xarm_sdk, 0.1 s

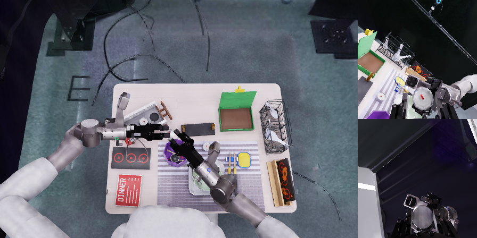R 389 -11 252, 71 67 20, -29 54 -79, 37. L 401 19 267, 3 -99 -11, -72 -10 68, 48. Camera 74 -17 1281, 35 -1 -94, -1 -100 1
right.set_servo_cartesian([389.2, -10.7, 252.2, -76.0, 35.6, -38.4])
right.set_gripper_position(450)
left.set_servo_cartesian([401.0, 19.3, 266.7, 98.8, -46.2, -4.5])
left.set_gripper_position(581)

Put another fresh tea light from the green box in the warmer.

right.set_gripper_position(0)
left.set_servo_cartesian([397.2, 14.6, 263.4, 99.1, -46.3, -4.9])
left.set_gripper_position(580)
